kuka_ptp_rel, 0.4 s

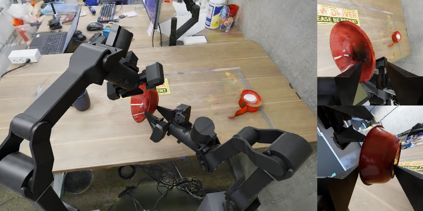R joints 29 90 15 81 -15 28, 304 -28 185, 71 69 10, 65 -61 -45, 62. L joints -31 97 99 -58 19 -29, 335 -14 261, 30 -55 -78, -22 -83 50, 45. Camera -120 15 723, 64 -9 -76, -14 -99 0

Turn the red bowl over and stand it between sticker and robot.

R: GRIP(21.0)
L: PTP_REL {A1 -0.15, A2 0.63, A3 -0.72, A4 1.48, A5 0.76, A6 -0.21}
L: GRIP(39.8)
